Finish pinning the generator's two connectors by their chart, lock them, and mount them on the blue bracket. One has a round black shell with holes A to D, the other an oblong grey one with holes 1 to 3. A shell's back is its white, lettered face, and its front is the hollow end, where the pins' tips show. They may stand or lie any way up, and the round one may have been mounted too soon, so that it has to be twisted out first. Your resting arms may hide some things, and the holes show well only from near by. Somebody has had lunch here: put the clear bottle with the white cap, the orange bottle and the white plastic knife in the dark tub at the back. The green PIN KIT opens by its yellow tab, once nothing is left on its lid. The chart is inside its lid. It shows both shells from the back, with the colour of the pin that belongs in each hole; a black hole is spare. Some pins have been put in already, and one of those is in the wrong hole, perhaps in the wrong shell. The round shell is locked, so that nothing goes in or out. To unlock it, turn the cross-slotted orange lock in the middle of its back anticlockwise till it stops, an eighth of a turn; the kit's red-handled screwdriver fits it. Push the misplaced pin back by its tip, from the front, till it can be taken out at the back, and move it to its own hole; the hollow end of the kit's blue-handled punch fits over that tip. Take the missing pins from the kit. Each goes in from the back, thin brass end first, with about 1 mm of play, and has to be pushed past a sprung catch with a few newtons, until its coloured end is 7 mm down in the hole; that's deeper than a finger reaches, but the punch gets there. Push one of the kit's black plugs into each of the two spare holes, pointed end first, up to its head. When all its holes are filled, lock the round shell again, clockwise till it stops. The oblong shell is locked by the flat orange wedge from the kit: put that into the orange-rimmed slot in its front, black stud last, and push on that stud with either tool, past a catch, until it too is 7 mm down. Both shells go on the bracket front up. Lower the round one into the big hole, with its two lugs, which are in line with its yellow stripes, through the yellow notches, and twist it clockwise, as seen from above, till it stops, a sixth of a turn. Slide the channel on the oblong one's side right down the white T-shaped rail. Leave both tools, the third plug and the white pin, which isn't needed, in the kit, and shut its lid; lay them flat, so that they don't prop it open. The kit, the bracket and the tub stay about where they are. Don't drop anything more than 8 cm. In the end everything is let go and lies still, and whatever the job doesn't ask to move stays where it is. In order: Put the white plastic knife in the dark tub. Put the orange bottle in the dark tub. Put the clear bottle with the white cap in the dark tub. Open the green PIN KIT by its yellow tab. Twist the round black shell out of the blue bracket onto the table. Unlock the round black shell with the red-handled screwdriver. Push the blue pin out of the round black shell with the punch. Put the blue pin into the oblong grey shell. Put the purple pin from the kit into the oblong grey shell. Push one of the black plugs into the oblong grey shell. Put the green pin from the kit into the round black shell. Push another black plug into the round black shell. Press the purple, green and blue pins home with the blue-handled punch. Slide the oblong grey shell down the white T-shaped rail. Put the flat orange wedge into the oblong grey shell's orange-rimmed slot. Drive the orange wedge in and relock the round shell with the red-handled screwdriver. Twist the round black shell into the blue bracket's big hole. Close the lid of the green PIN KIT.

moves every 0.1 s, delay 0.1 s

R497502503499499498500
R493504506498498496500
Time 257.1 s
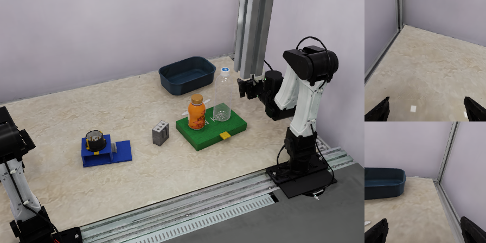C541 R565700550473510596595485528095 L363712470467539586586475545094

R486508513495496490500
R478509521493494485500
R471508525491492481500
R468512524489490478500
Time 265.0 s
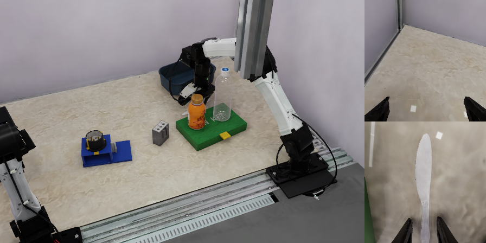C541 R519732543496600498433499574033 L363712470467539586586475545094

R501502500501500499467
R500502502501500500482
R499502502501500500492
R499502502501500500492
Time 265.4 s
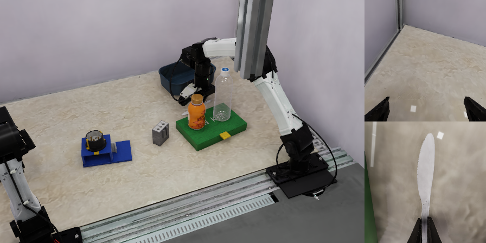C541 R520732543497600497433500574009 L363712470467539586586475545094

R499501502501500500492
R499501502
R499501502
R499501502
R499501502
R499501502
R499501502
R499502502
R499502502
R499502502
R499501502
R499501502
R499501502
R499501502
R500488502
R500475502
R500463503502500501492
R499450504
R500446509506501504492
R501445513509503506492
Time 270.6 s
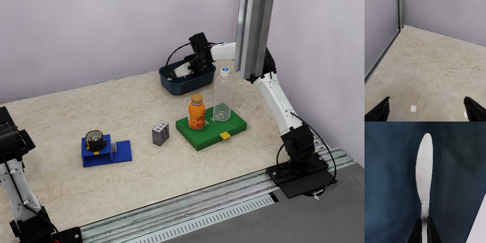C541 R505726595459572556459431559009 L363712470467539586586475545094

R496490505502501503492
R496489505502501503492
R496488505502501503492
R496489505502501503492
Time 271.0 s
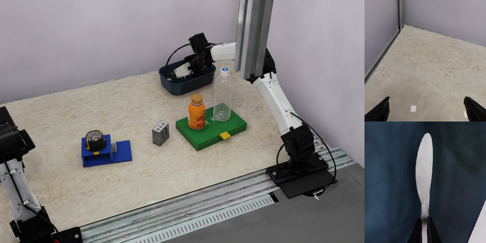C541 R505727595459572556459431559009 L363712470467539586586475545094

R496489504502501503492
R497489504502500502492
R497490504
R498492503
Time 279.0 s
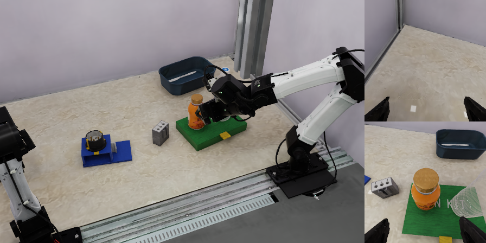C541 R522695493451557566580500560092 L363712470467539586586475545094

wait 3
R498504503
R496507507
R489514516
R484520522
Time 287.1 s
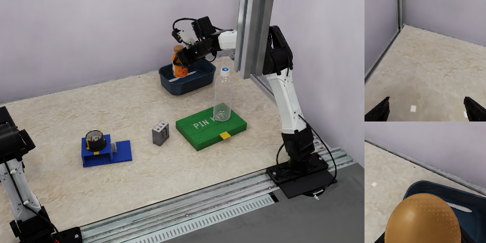C541 R497698575439562549562500578060 L363712470467539586586475545094

R487517505504494505500
R489526502503495503500
R490532498501496502500
R491532498500496501500
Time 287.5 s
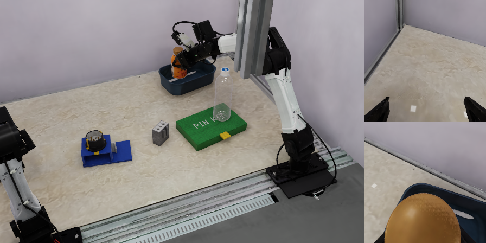C541 R496701577436559549560498580060 L363712470467539586586475545094

R491528498500496502500
R492521498500496502500
R492518497500496502500
R492518497500497502500
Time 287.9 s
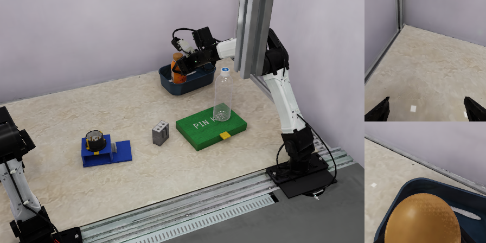C541 R496707577436559549560498580060 L363712470467539586586475545094

R493520497500497501500
R493523496500497501500
R494521496499497501500
R494518496499497501500
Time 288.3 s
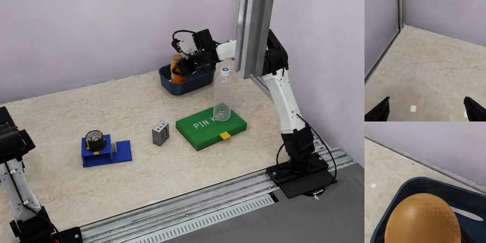C541 R496709577435558549560498580060 L363712470467539586586475545094

R494516497499497501500
R493514496500497501500
R494514496499497501500
R494514496499497501500
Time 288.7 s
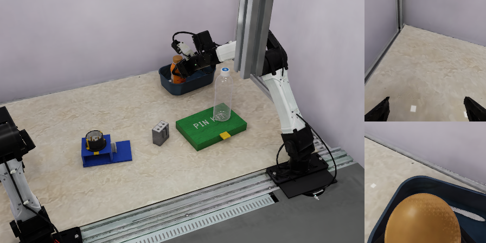C541 R495710577435558550560498580060 L363712470467539586586475545094

R494514496499497501500
R494514496499497501500
R494514495499497500500
R495513495498497500500
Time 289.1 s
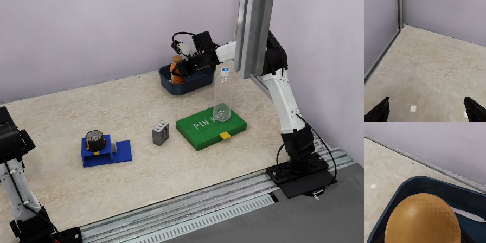C541 R495711577435557549559498581060 L363712470467539586586475545094

R497509496
R498502498
hold
hold
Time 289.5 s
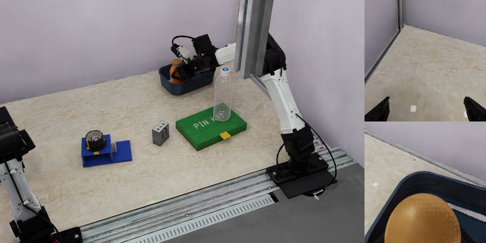C541 R495714577434558547558500582060 L363712470467539586586475545094

hold
hold
R500499500501500500525
R500499500500500500525
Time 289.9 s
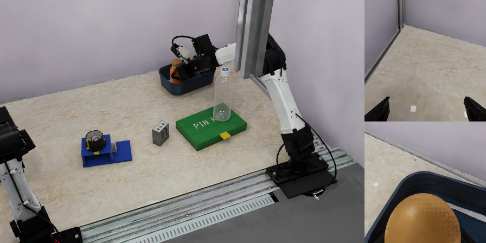C541 R494714576433558547557500582063 L363712470467539586586475545094

R500499500500500500519
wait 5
R504496498
R508493495
R518485488
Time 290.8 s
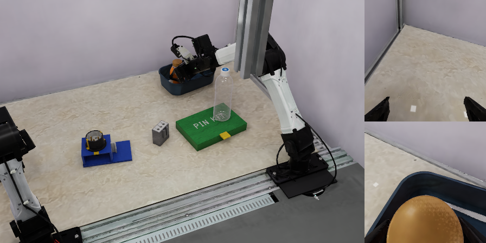C541 R495714576433558547557500582084 L363712470467539586586475545094

R526474480
R531460475
R532449475502501500500
R523436475503502501500
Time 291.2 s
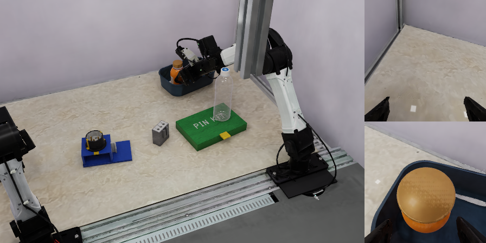C541 R501713570434560545557501582084 L363712470467539586586475545094

R515430472502503501500
R509428468501504500500
R508430464499506498500
R507432458497508497500
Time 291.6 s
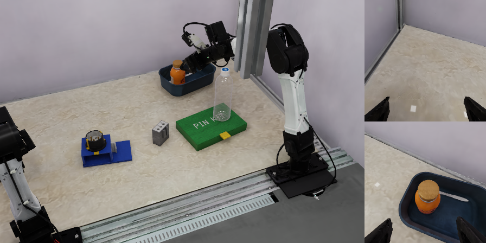C541 R506693564434557548558499581084 L363712470467539586586475545094

R508430457497509498500
R515428457498510498508
R521428456498511499508
R528435454498511498506
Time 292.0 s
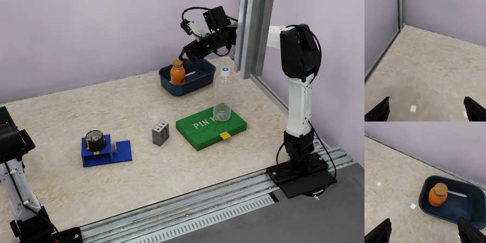C541 R506675551436559549561499580089 L363712470467539586586475545094

R531443451498511498500
R534458452498511498500
R535470455498511498500
R533479462499511499500
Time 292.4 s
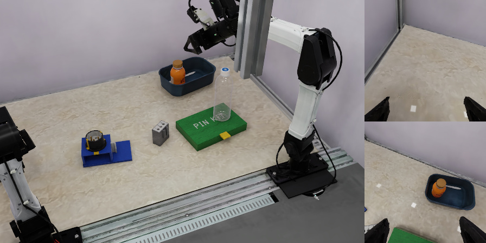C541 R512659537439560552565500576092 L363712470467539586586475545094

R535492464499511498500
R536503463498511498500
R534507466498510498500
R534510468499510499500
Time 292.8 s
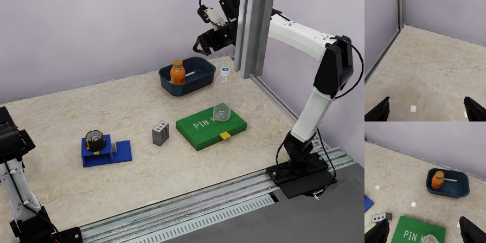C541 R521656524443560556570500572092 L363712470467539586586475545094

R534514471500511499500
R534519473501511499500
R534523475501511500500
R533525479502511501500
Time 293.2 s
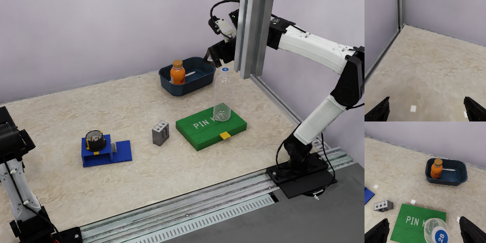C541 R529660515446561558573499569092 L363712470467539586586475545094

R533527481502511502500
R523516489503509502500
R519513493504509503500
R516511496504509503500
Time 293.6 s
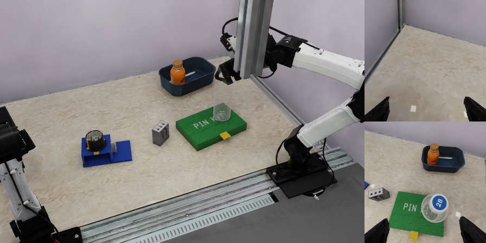C541 R538669508449561560576499565092 L363712470467539586586475545094

R516517495503508502500
R516514496503508502500
R514508498503507503500
R511505500503507503500
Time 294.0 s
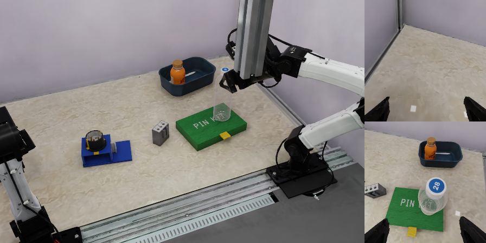C541 R542675505451561562578499563092 L363712470467539586586475545094

R509504501503506503500
R508504501503506502500
R507505501503506502500
R507504501503506502500
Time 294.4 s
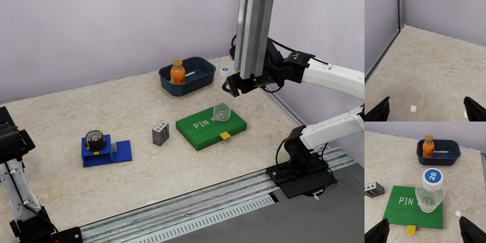C541 R544677504451560564579499561092 L363712470467539586586475545094

R508504501503506502500
R507502503503505502500
R505500504503505502500
R504498504502505501500
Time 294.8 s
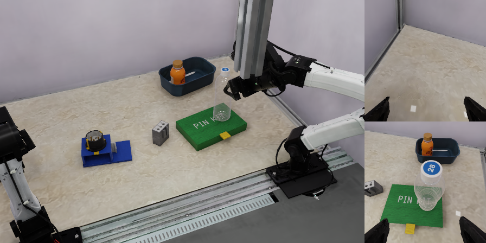C541 R545679503452559565580499560092 L363712470467539586586475545094

R503497505502505501500
R503498504502504501500
R503498504502504501500
R502498503502503500500
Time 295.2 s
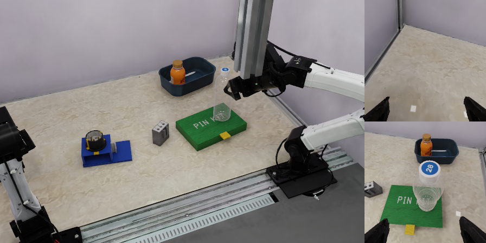C541 R545679503452558566581500559092 L363712470467539586586475545094

R502499502
hold
hold
hold
